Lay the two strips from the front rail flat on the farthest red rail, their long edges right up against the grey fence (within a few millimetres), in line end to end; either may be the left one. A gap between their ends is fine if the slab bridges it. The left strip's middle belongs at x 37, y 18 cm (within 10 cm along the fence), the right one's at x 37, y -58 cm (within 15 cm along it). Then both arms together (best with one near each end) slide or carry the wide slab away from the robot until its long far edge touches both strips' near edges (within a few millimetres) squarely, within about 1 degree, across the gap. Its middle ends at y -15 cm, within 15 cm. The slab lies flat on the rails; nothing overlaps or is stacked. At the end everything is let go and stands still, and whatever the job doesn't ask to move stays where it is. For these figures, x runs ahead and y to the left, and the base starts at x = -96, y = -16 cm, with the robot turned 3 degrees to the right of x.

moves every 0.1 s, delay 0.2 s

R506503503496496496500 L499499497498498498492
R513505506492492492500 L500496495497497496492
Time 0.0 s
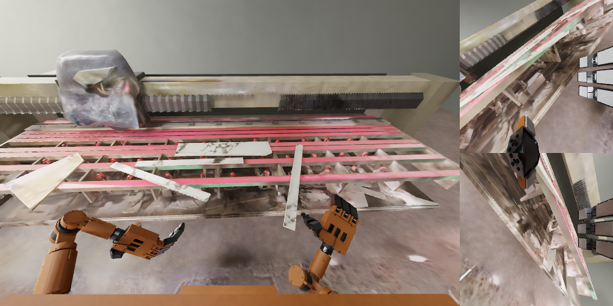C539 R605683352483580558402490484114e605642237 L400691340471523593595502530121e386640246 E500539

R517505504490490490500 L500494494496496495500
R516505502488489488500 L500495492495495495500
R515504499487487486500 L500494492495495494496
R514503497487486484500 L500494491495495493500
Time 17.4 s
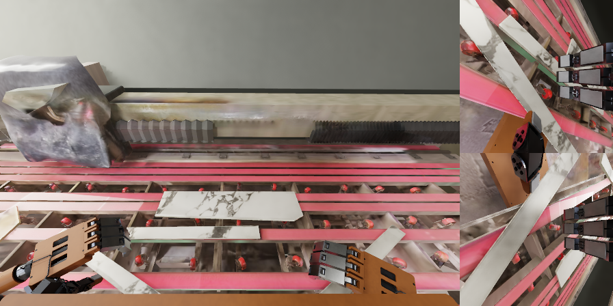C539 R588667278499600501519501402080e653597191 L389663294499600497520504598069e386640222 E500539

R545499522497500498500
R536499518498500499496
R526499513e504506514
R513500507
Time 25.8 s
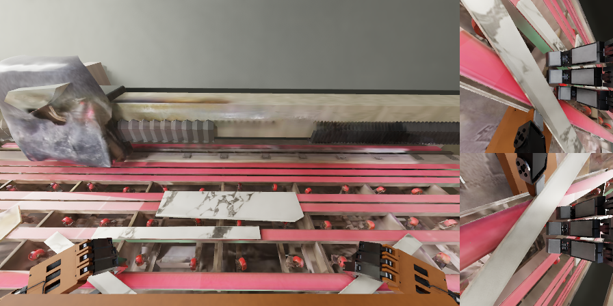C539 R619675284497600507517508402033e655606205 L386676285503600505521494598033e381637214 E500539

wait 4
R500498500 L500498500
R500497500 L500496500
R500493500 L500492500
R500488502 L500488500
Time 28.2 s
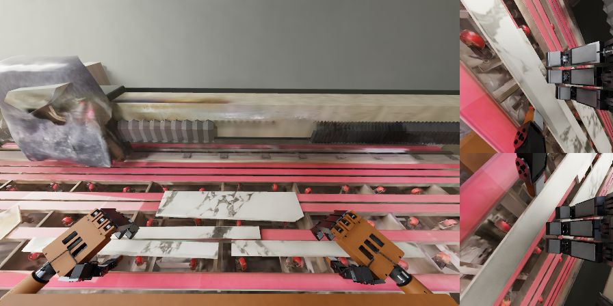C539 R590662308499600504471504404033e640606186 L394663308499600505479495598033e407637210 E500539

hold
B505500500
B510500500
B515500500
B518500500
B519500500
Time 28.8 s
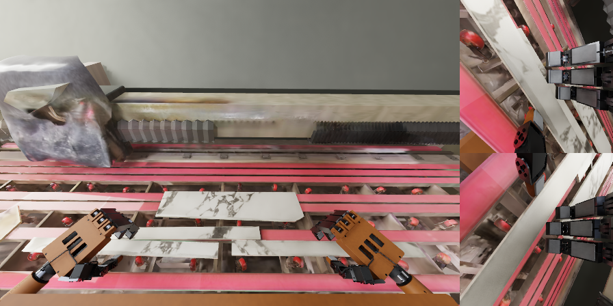C539 R590662309500600505471504404033e640606187 L394663309499600505479495598033e407637211 E500539

B520500500
B520501500
B520501500
B520501500
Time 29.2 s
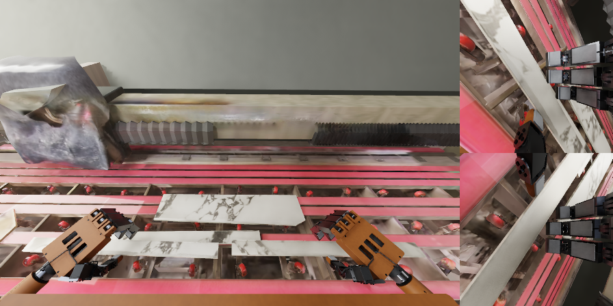C540 R593667308500600505470504405033e642611186 L397667309499600505480495598033e410641211 E500539

B520501500
B520501500
B520501500
B520501500
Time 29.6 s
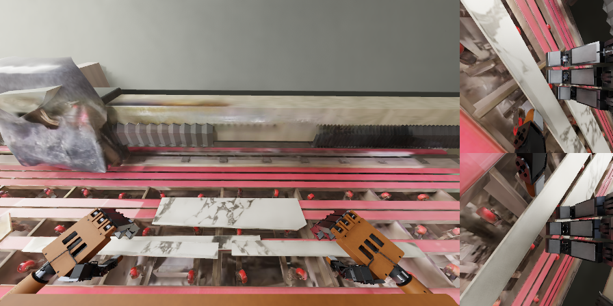C539 R597663307500600505471504404033e646607185 L400663307499600505479495598033e414638209 E500539

B520501500
B520501500
B520502500
B520502500
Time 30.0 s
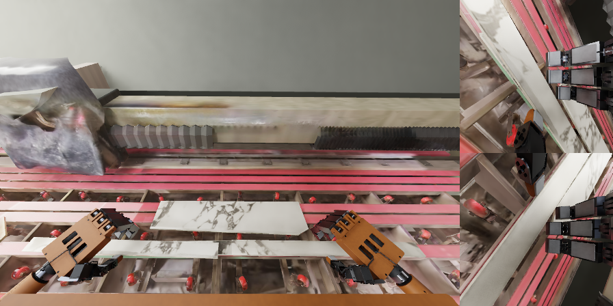C540 R596663310500600505471504404033e646606188 L399663309499600505479495598033e413637211 E500539

B520502500
B520501500
B520501500
B520501500
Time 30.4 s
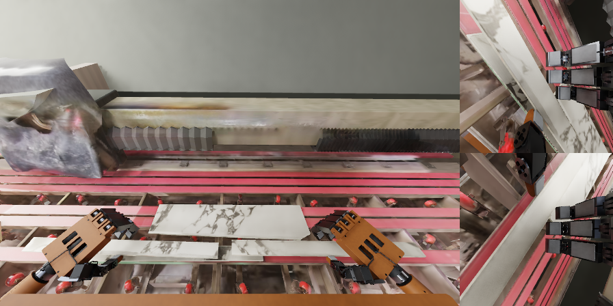C539 R594662307500600505471504404033e645606186 L398662306499600505479495598033e412637208 E500539

B520501500
B520501500
B520501500
B520501500
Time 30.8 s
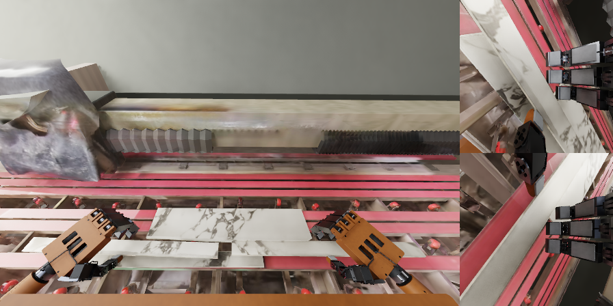C539 R595662305500600505470504405033e643605183 L398662307500600505480495598033e411636209 E500539

B520502500
B520502500
B520502500
B520501500
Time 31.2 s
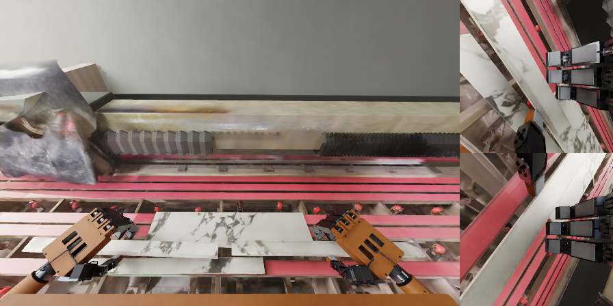C540 R590667303500600505470504405033e639610181 L393667305500600505480495598033e406641207 E500539

B520501500
B520501500
B520501500
B520501500
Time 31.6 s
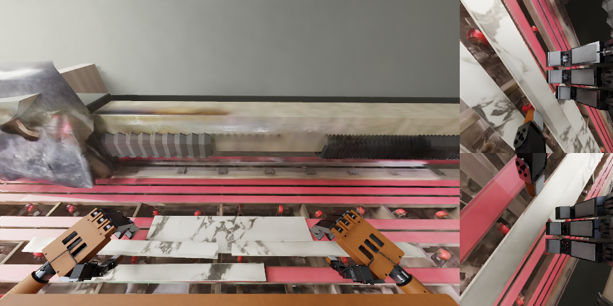C539 R595661310500600505470504405033e643604187 L398661311499600505480495598033e411635213 E500539

B520501500
B520502500
B520502500
B520502500
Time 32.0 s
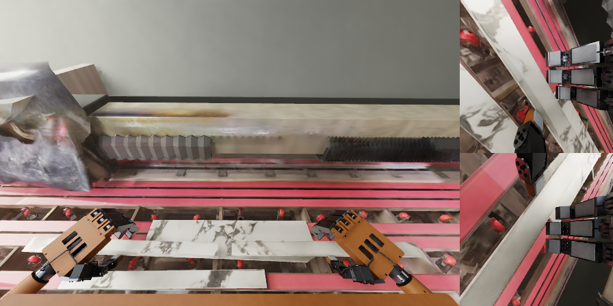C539 R597665310500600505470504405033e646609188 L400665310499600505480495598033e413639212 E500539

B520501500
B520501500
B515501500
B510501500
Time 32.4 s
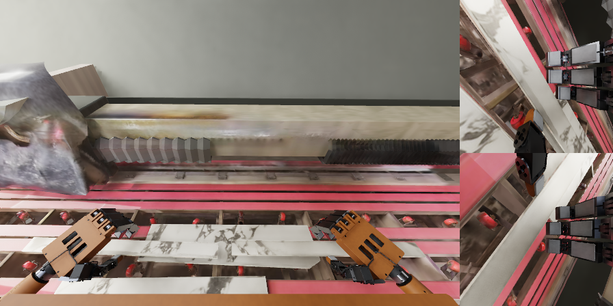C539 R593663304500600505470504405033e642607183 L396663305499600505480495598033e410638207 E500539

B506501500
hold
hold
hold
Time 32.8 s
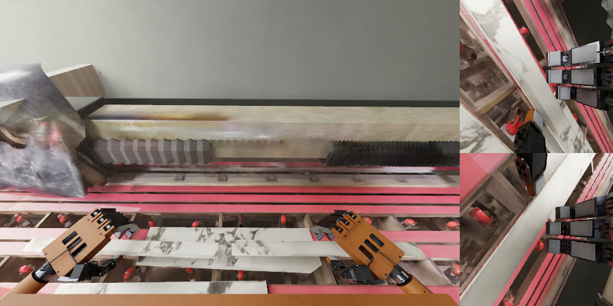C540 R594665301500600505470504405033e643608179 L398665302499600505480495598033e411639204 E500539

hold
R499500508 L501501509
R499500517 L502501517
R498501532 L502501532
R497502543 L502502544500500499500
R498501548 L502502548
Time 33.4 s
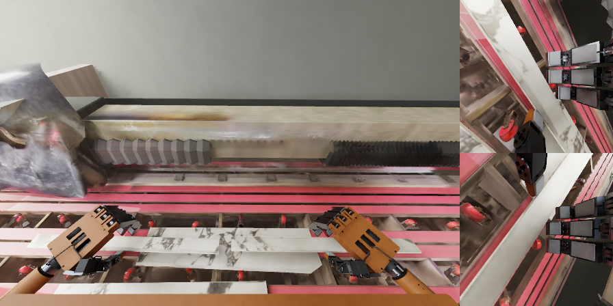C540 R594665304499600504470504405033e644610181 L398665306500600505480495598033e411640207 E500539

R498501549 L503501548
R498500549 L503501549500499499500
R497500550 L502501550
R497500550e496519545 L502501549
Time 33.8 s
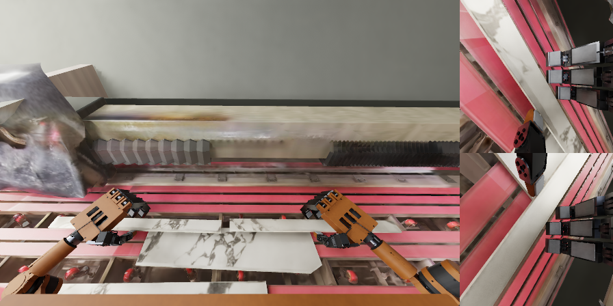C540 R592666326499600504470504405033e647621200 L400666328501600505479496598033e407643223 E500539

R498500550e493517545 L503501549
R499502546 L502503546
R498502542 L501504543
R499505539501500500500 L501505539
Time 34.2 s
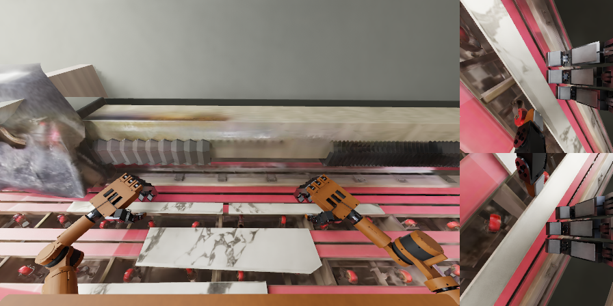C540 R591667344500600504470504405033e646628217 L401667346502600504479496598033e404644237 E500539

R499506537 L501505536
R499506534 L501506533
R499506533 L500506533
R499507526501500500500 L500508526501500499500
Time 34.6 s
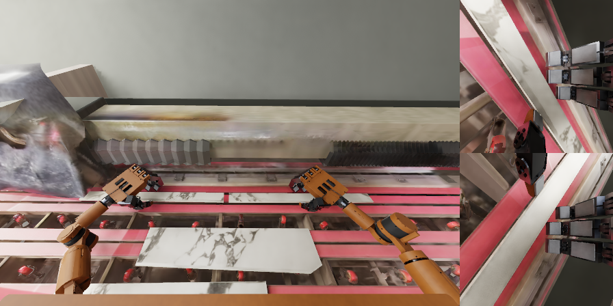C540 R591670361500600505470505405033e643631233 L401670363502600504479496598033e401641251 E500539

R499508519 L500508519
R499508511 L500507511
R500507506 L500506506
R499504502500499500515 L500504502500500501516
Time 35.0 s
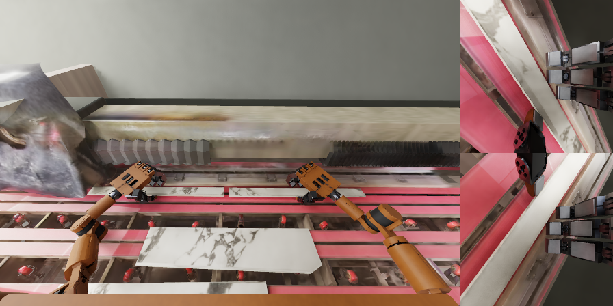C540 R591673372500600506470505405033e637633244 L402674374503600505479496598033e399638261 E500539

R499501500500499500515 L500502500500500501516
R500499499501500500515 L500501499500500501514
R501499499501501500511 L500499499500499501510
R503500499500505500510 L497499499500495501511
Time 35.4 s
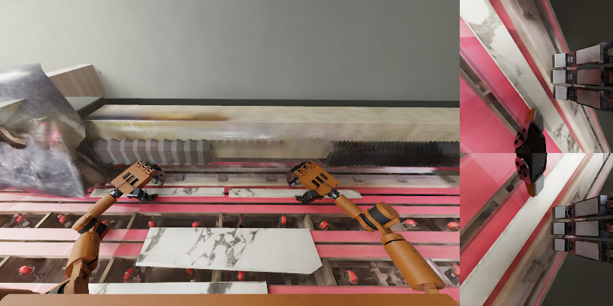C540 R591673374499600507471506405052e636633246 L402674376503600506479494598052e399637263 E500539

R505500498500510500507 L494501498500491501508
R508500498499514500509 L492501497499487500509
R509501497499517501509 L491501497499484500510
R510501497499518501510 L491502497499483500509
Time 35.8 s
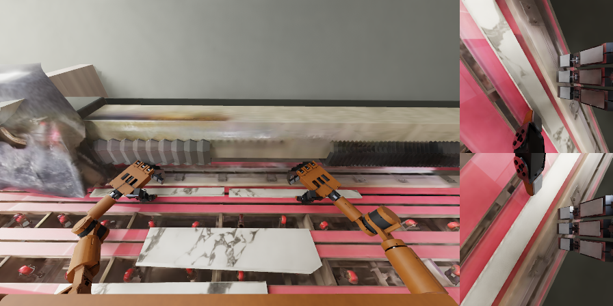C540 R592673373500600508464507407066e635634242 L400673375501600507472494596065e402639260 E500539

R509502497499517501508 L492502497499483499509
R506503498499512501500 L494503498499488499500
R503504498499508501500 L497505498499493500500
R501504499500504500500 L499504499499497500500
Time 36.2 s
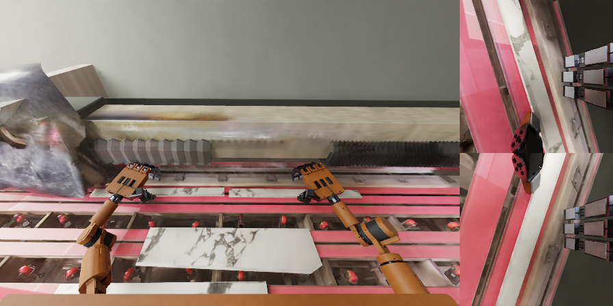C540 R596672373500600506440505420082e626639232 L396673375501600506448495585082e417639253 E500539

R500503499 L500504499
R500502499 L499503499e494503494
Le495503493
hold
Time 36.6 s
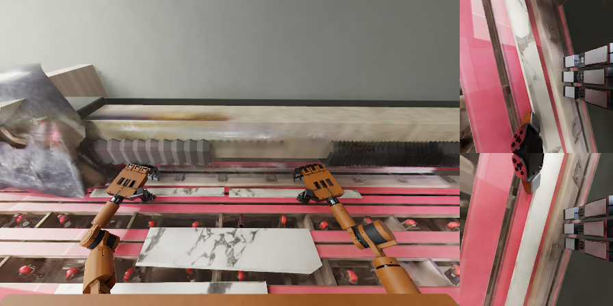C540 R597673372500600506435505424082e621640230 L396674374501600505444496583082e420639252 E500539

hold
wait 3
L500501500501499501500
R500501500501500501500 L500501500502499501500
R500501500502500501500 L500501499503500501500
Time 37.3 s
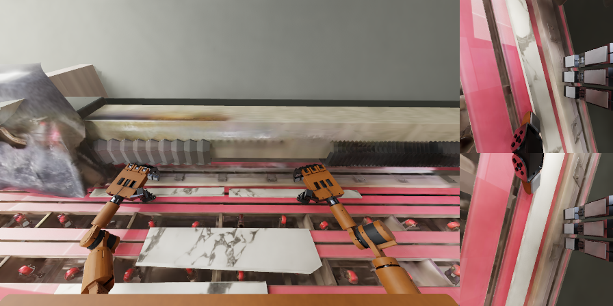C540 R597673372500600506435505424082e620640230 L396674374500600506444496583082e419639251 E500539

R500501499502500500500 L500501499503500501500e496503493
Le496502494
hold
hold
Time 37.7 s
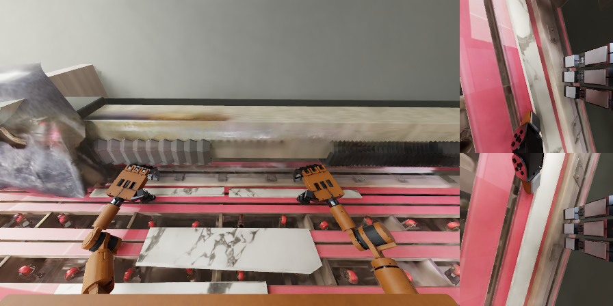C540 R597674372500600508435506424082e619640230 L396674374500600509444493582082e419639250 E500539

hold
hold
hold
hold
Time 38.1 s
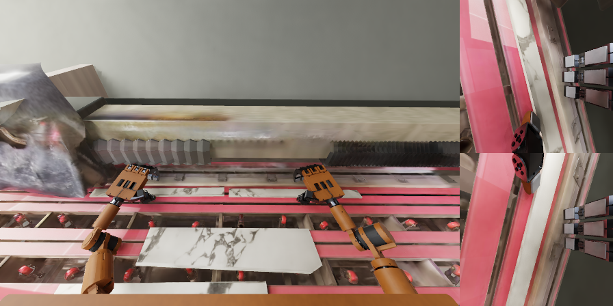C540 R597674372500600508435506424082e618641230 L396674374500600509444493582082e419640249 E500539

hold
R500502500
R500503500
hold
hold
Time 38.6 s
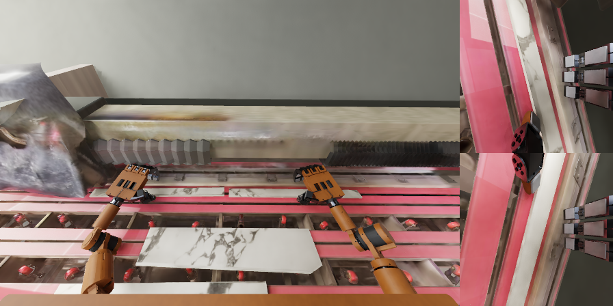C540 R597674372500600509435507424082e618641230 L396674374500600509444493582082e419640249 E500539

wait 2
L500500500
R501499500501500500500 L501499500
L502499500
R501499501 L501499501
R501499503 L501499503e494502496
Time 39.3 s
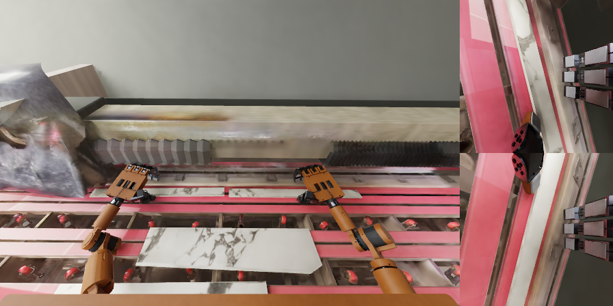C540 R597674372500600509435507424082e617641230 L395674374500600509444492582082e419640249 E500539

R501500505 L500500504e492502496
R501500504 L500500504
R501500504 L499500504
R501500504 L499501503
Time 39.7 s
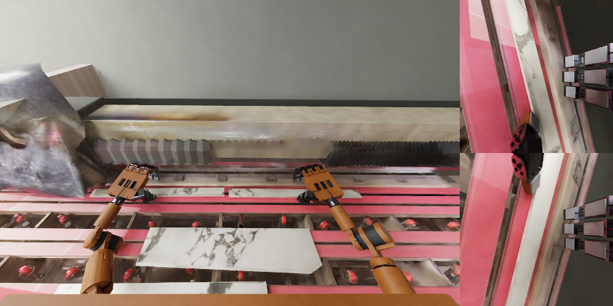C540 R597674373499600509435506424082e617641231 L397674375501600509444493582082e417640248 E500539

R501500503 L499500504
R501500503 L499500504
R501500504 L499501504e494502498
R501500504 L499501504e493502497
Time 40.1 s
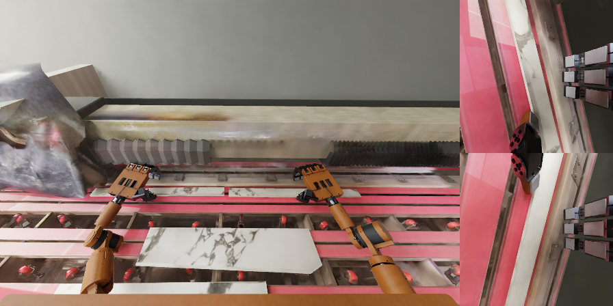C540 R597674374498600509435506424082e617641232 L397674376501600509444494582082e417640249 E500539

R501500504 L499501503
R501500504 L499500503
R501500503 L498500503
R500500500 L500500500500500500500 B500500500
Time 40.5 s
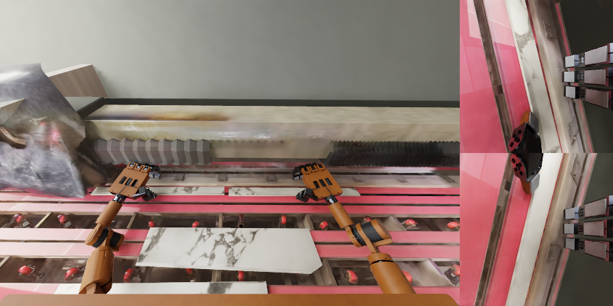C540 R597674376498600509435506424082e617641234 L397674377501600509444494583082e415640249 E500539

R500500500 L500500500 B500500500
R500500496 L497503499
R500500495 L499500496
R500500497
